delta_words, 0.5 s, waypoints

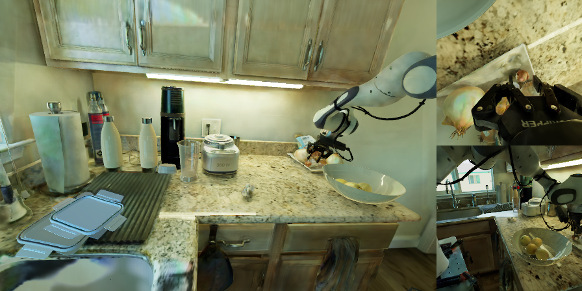R 597 358 965, -13 96 24, -93 -21 32, 45. Camera 427, 2 31 95, 100 -7 0

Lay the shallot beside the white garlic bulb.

R left 2 down 7 away 11 ccw 1 open 1
